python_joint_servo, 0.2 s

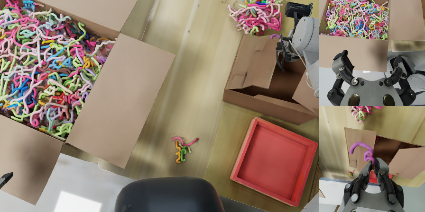R joints 12 -43 0 -60 -2 26 79, 573 -394 265, 23 -4 -97, -20 -98 0, 6. L joints 122 -65 -164 -129 -3 -40 -82, 247 455 331, 75 -29 -60, -35 -94 2, 121. Camera 186 4 1259, 22 -1 -98, -2 -100 0
right.servo_j([0.206, -0.759, 0.001, -1.053, -0.032, 0.455, 1.384])
right.gripper.move(0.006)
left.servo_j([2.125, -1.134, -2.869, -2.244, -0.050, -0.690, -1.426])
left.gripper.move(0.121)

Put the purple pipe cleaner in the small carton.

right.servo_j([0.149, -0.767, 0.058, -0.932, -0.057, 0.596, 1.405])
right.gripper.move(0.000)
